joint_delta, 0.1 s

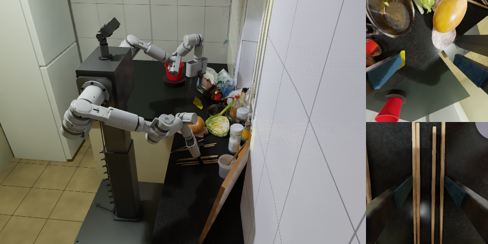R joints -30 108 7 -43 40 66 54, 478 -8 15, 37 9 -92, 24 -97 0, 58. L joints -141 -66 124 -106 -62 131 -15, 410 421 260, -7 -2 -100, -64 -77 6, 94. Camera 514 -1314 1165, -9 82 -56, 99 10 0

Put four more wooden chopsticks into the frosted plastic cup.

R499500500501500499500458 L497498501505501499502500
